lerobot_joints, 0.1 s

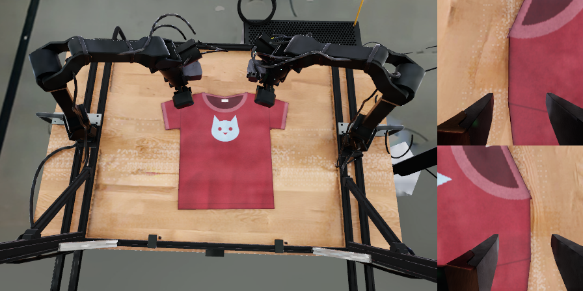R joints -29 102 70 -45 -5 -18, 171 -137 86, 4 25 -97, 98 -19 -1, 40. L joints 26 106 72 -45 2 11, 160 124 74, 6 -20 -98, -96 -27 0, 40. Camera -253 -2 913, 25 0 -97, 4 -100 1
{"right_j1.pos": -29.5, "right_j2.pos": 101.6, "right_j3.pos": 70.4, "right_j4.pos": -45.2, "right_j5.pos": -5.0, "right_j6.pos": -18.2, "right_grip.pos": 51, "left_j1.pos": 26.3, "left_j2.pos": 105.5, "left_j3.pos": 72.4, "left_j4.pos": -45.0, "left_j5.pos": 2.3, "left_j6.pos": 10.6, "left_grip.pos": 50}

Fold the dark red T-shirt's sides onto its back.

{"right_j1.pos": -29.4, "right_j2.pos": 103.6, "right_j3.pos": 72.3, "right_j4.pos": -46.5, "right_j5.pos": -4.4, "right_j6.pos": -18.2, "right_grip.pos": 51, "left_j1.pos": 26.4, "left_j2.pos": 107.1, "left_j3.pos": 74.0, "left_j4.pos": -46.3, "left_j5.pos": 2.0, "left_j6.pos": 10.6, "left_grip.pos": 50}
